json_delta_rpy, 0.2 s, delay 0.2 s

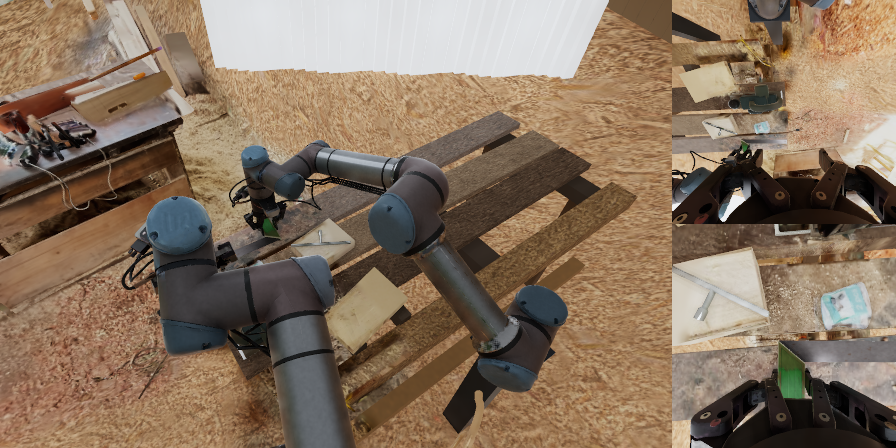R 717 89 49, 0 0 -100, 6 100 0, 42. L 371 362 406, 44 0 -90, 3 100 1, 88. Camera -153 377 1056, 56 -36 -74, -54 -84 0

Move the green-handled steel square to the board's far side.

{"right": {"grip": 0.01}}
